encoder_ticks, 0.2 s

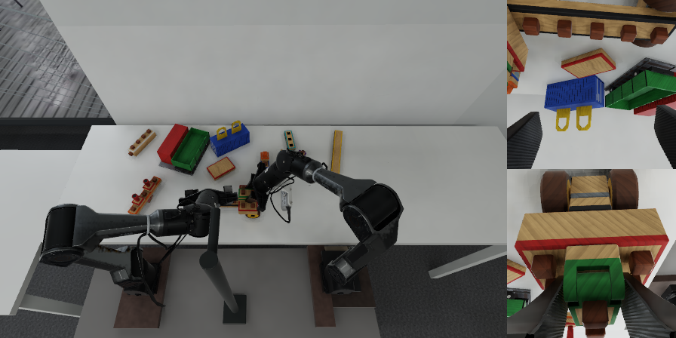R joints 35 93 -57 33 46 104, 229 -29 114, 0 50 -87, -100 2 1, 39. L joints -74 78 -49 49 63 74, 213 88 164, 71 3 -71, -10 99 -6, 83. Camera -175 -37 889, 54 0 -84, 0 -100 0
2446,3106,1401,2426,2576,3234,39,1205,2935,1490,2608,2769,2886,83

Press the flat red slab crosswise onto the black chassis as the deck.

2439,3094,1395,2419,2594,3241,46,1278,2958,1462,2552,2720,2836,83
